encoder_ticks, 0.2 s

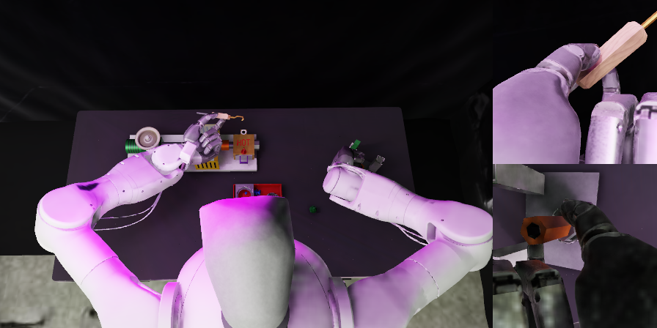R joints 85 -60 -22 105 -131 44 -29, 431 -360 77, 11 -77 -63, -97 -22 11, 33, tips -51 -72 201, -47 -113 199, -28 -77 98, -6 -78 91, 12 -85 82. L joints 98 -44 -36 89 87 14 -7, 559 83 239, 64 -58 50, -1 -66 -75, 10, tips -42 88 191, -44 109 194, -26 79 99, -6 81 93, 13 86 83. Camera 22 17 1262, 35 -1 -94, -3 -100 0
3019,1367,1792,3244,559,2548,1719,33,-51,-72,201,-47,-113,199,-28,-77,98,-6,-78,91,12,-85,82,3166,1543,1634,3062,3039,2210,1969,10,-42,88,191,-44,109,194,-26,79,99,-6,81,93,13,86,83

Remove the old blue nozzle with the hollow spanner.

3021,1367,1795,3251,563,2557,1716,35,-51,-72,201,-47,-113,199,-28,-77,98,-6,-78,91,12,-85,82,3166,1543,1634,3062,3039,2210,1969,0,-42,88,192,-44,109,194,-26,79,99,-6,81,93,13,87,83
